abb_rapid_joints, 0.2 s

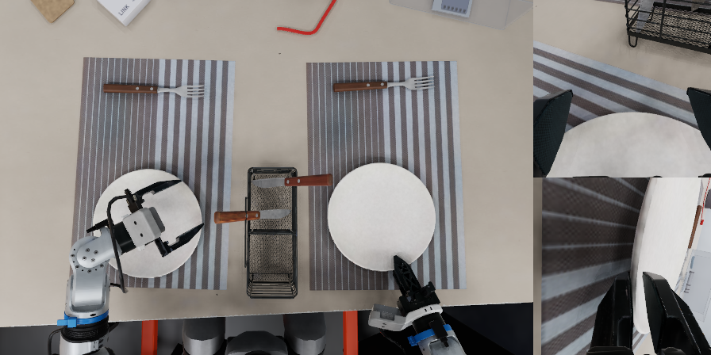R joints 31 -35 -27 -21 -47 -35 25, 201 -235 20, 80 29 -53, 50 17 85, 10. L joints -10 46 6 -5 -21 16 -62, 292 153 66, 48 -78 -41, -87 -49 -10, 82. Camera 302 17 713, 7 0 -100, 4 -100 1
T_ROB_R: MoveAbsJ [31.5,-34.9,-26.6,-21.4,-46.7,-35.3,24.8], vmax, fine, tool0;
T_ROB_R: g_MoveTo 9.5;
T_ROB_L: MoveAbsJ [-9.6,46.1,6.2,-5.0,-21.3,16.4,-61.6], vmax, fine, tool0;
T_ROB_L: g_MoveTo 81.8;

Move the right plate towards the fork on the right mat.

T_ROB_R: MoveAbsJ [31.6,-34.7,-27.0,-21.6,-46.9,-35.5,24.1], vmax, fine, tool0;
T_ROB_R: g_MoveTo 0.0;
